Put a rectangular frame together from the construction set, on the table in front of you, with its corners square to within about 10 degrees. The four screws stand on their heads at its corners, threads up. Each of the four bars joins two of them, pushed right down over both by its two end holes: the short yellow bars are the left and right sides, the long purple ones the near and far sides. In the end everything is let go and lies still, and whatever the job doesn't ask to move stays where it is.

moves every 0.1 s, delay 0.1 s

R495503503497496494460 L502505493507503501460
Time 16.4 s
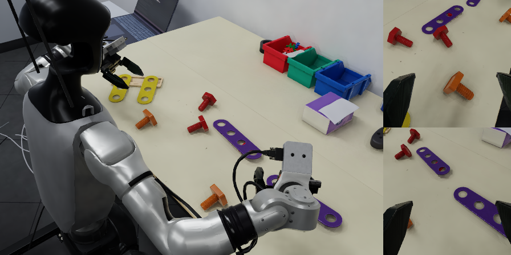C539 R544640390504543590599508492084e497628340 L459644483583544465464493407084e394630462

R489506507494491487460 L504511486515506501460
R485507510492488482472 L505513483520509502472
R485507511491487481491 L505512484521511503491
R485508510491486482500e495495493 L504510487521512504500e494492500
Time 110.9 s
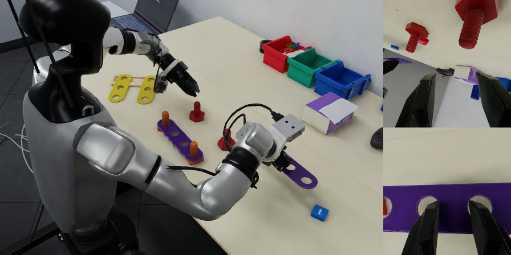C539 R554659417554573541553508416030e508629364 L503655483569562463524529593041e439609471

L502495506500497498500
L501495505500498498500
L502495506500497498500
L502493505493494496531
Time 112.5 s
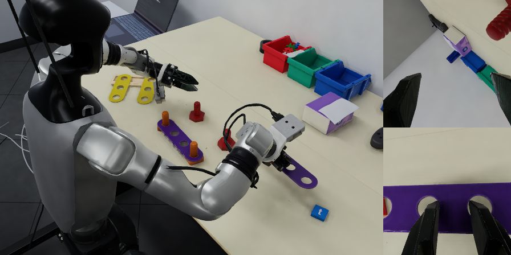C539 R554659417554573541553508416030e508629364 L503649485595521475500575566072e427616474

L500480517485482486500
L499480518485482486500
L497481520486481486500
L496482521486481485500
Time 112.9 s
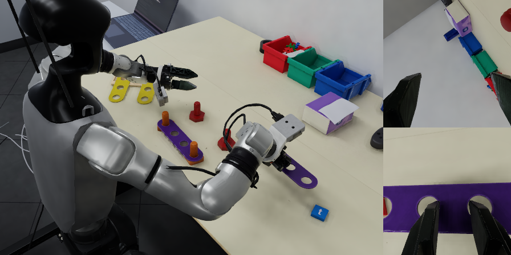C539 R554659417554573541553508416030e508629364 L502647488599508489499585553072e422619474

L495483522486481485500
L494483523486481485500
L493484523487481486500
L492486524487481485500
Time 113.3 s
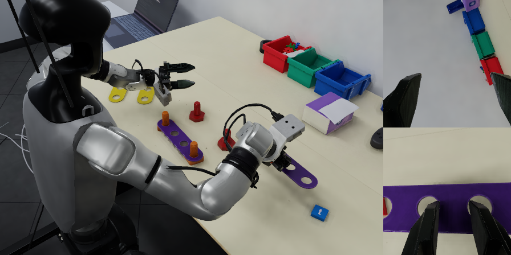C539 R554659417554573541553508416030e508629364 L500643494599492512503593537072e419622473

L491488523487482485500
L490489523487482485500
L488489523488481485500
L487491523488482485500
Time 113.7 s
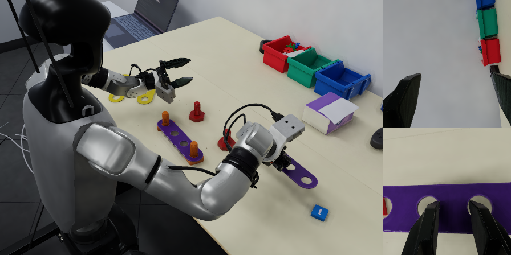C539 R554659417554573541553508416030e508629364 L498642500593481532511596524072e417627471

L486492523488482484500
L484493523488482484500
L483495523487482484500
L482496523487483485500
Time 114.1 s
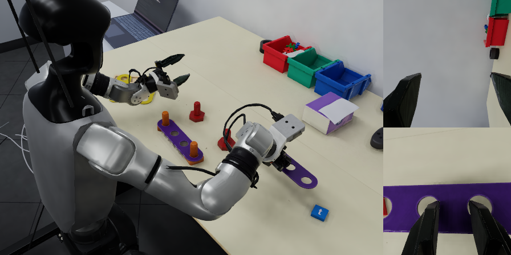C539 R554659417554573541553508416030e508629364 L494641505582473550522596515072e418631469

L481498522488483484500
L480499521488483484500
L479501521488483484500
L477502521488484485500
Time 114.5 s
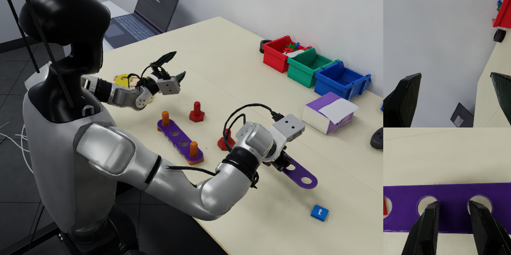C539 R554659417554573541553508416030e508629364 L489642510567469568537593505072e419636467

L476504519487485484500
L475505518487485484500
L475505517487485484500
L474506515487486484500
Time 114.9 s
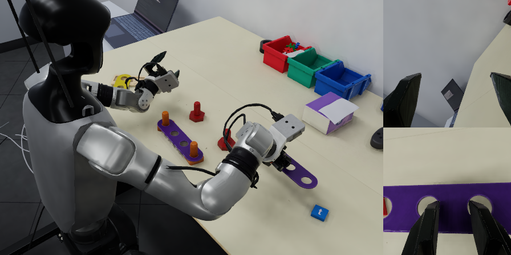C539 R554659417554573541553508416030e508629364 L482644515549471582552585499072e420640464

L473508513486487483500
L473509512486488483500
L474508510486488482500
L473509509485489482500
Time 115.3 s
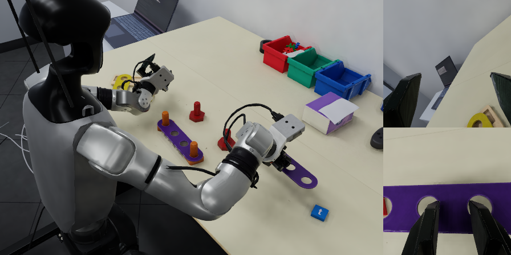C539 R554659417554573541553508416030e508629364 L473648519529479593569572495072e419643461

L473510507485490482500
L472510505485490482500
L473510504485491482500
L472511502484492482500
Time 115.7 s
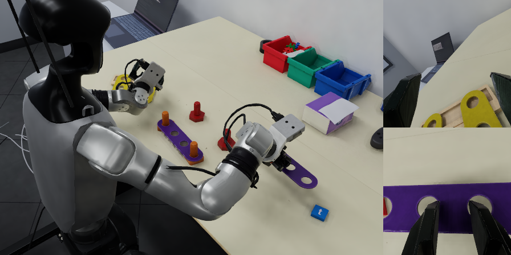C539 R554659417554573541553508416029e508629364 L465652520516491598581559492072e416645459

R500500500500500500474 L471511501484493482500
R500500500500500500493 L471510499484493482500
L471509498484494482500
L471509497483495482500
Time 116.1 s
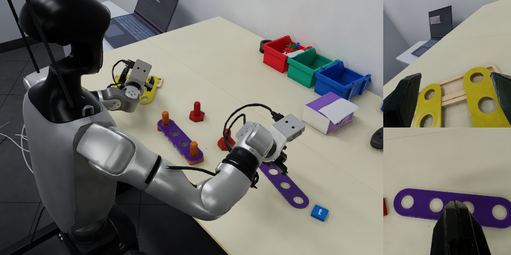C539 R554659417554573541553508416000e508629364 L456658520507508599591540490072e410647456

L471510496483496483500
L472508495484497484500
L475506495486497486500
L480503496489498488500
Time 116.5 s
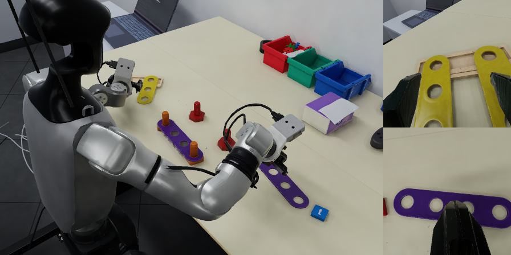C539 R554659417554573541553508416000e508629364 L446662518506527596597520489072e403647452

L488500498494499493500
L489501498495499495500
L489501498495500495500
L487502498495500495500
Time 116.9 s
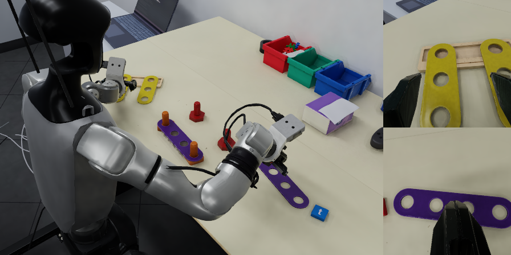C539 R554659417554573541553508416000e508629364 L442664516507536593599510489072e399646450

L489501498496500496500
L490501498496499496500
L491500499497499497500
L491500499497500497500
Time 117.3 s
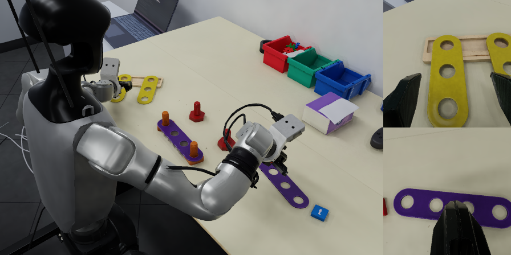C539 R554659417554573541553508416000e508629364 L439665515508541591599504489072e396646449

L491501498497500498500
L493500499
L495499500
L496499500
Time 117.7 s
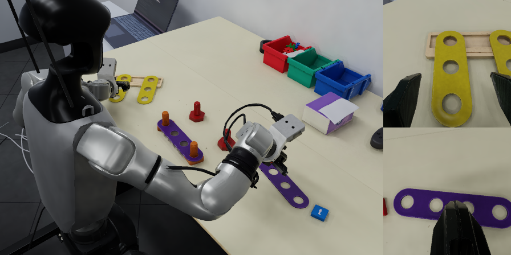C539 R554659417554573541553508416000e508629364 L438666515510543590599501489072e395645448

L496498501
L496499501
L496499501
L496499500
L496499500
L496499500
L496499501
L496499501
L496499500
L497499500
L497499500
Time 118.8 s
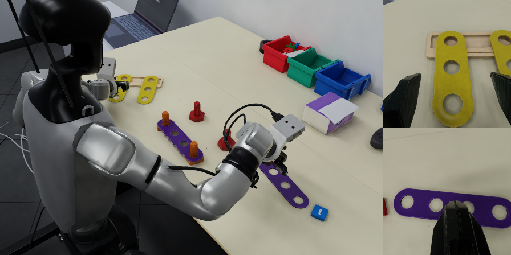C539 R554659417554573541553508416000e508630364 L437666515510543590599501489072e395645448

L497499501
L498499501
L497499501
L497499500
L498499500
L498499500
L497500501
L498500501
L498500501
L497499501
L497499500
L497499500
R500503500499501500540 L498499501
R500506501499502500540 L498499501
R501507501499502500534 L497499501
R501508500499503500515 L498499501
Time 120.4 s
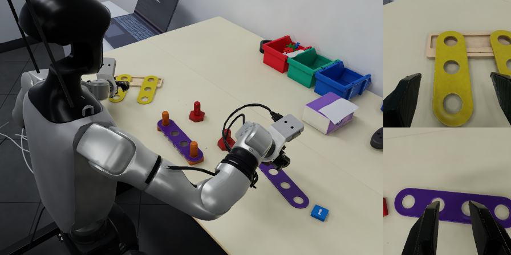C539 R554659418554573541553508415035e508630364 L437665515510543590599501489072e395645448

R501509499498503500500 L497499501
R500508499 L497499501
R501509498498502500500 L498499501
R501510499498503500500 L497500501
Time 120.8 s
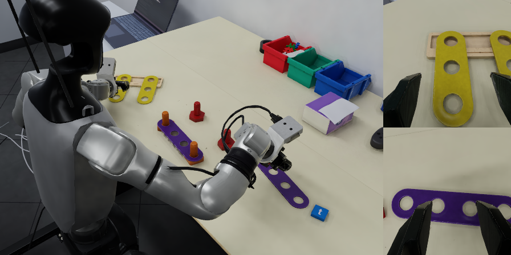C539 R554661419555574539551507414044e507631365 L437665515510543590599501489072e395645448

R500510499498503500500 L497500501
R500510499498503500500 L498499501
R501510499498503500500 L497499500
R500509499 L497499500
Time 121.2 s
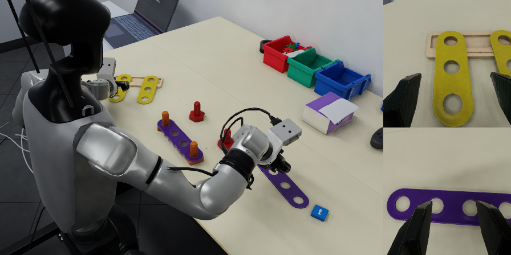C539 R554664419557574536548506413044e507632366 L437665515510543590599501489072e395645448

R501509498498502500500 L498499500
R501509499498502499500 L498500501
R500510500498502500500 L498500501
R500510499498503500500 L498500501
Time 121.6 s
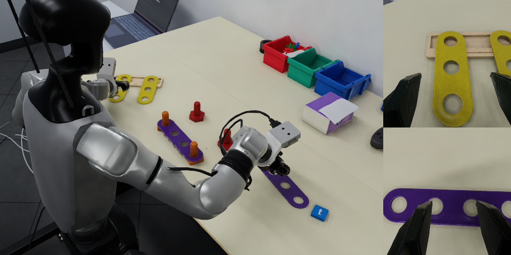C539 R554666419558574534547504412044e506633367 L437665515510543590599501489072e395645448

R500510498498503500500 L498499500
R500509499498502500500 L498499500
R500509499 L498499500
R500510499498502500500 L498499501
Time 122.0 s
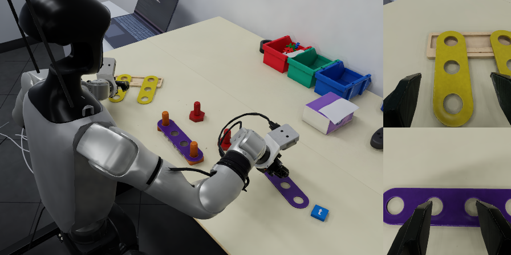C539 R554669419558575531544503410044e506634368 L437665515510543590599501489072e395645448

R500508500 L498499501
R500510499 L498499501
R500510498 L498500500
R500510498 L498499500
